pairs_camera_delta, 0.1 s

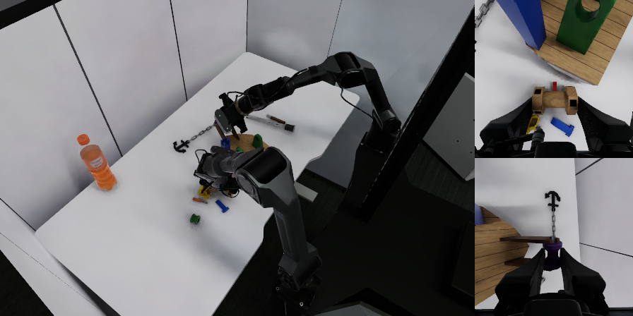R -51 -132 1141, -52 22 83, -53 -84 -10, 24. L -47 88 1076, 13 30 95, 94 26 -21, 74. Camera 937, 0 -62 -78

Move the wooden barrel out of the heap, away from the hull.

R: position x=+0 y=+0 z=+0 rotation rx=+0.0 ry=+0.0 rz=+0.0 grip=-11 | L: position x=-3 y=-19 z=-27 rotation rx=-0.1 ry=-0.6 rz=-0.2 grip=-14
